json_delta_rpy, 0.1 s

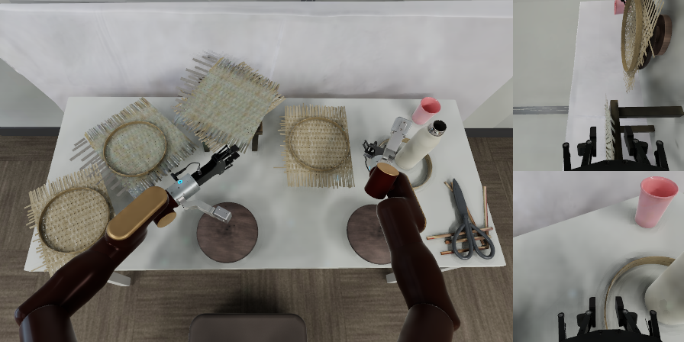R 661 -432 50, 73 -32 -60, -40 -92 0, 26. L 577 35 152, 66 -75 1, 0 -1 -100, 36. Camera 150 -7 994, 40 -2 -91, 1 -100 3

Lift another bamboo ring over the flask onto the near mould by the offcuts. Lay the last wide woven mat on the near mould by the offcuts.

{"right": {"position": {"x": 1.0, "y": 0.0, "z": -6.0}, "grip": 0.40}, "left": {"position": {"x": 3.4, "y": -3.8, "z": 0.2}, "grip": 0.57}}
